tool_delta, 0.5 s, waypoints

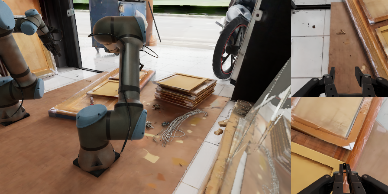R -75 452 1445, 4 97 25, 99 -7 15, 10. L -640 293 1414, 22 90 36, 85 0 -52, 49. Camera 575, 0 41 91, 100 0 0

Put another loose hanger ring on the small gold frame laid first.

R607486547499509525490 L500500500500500500501
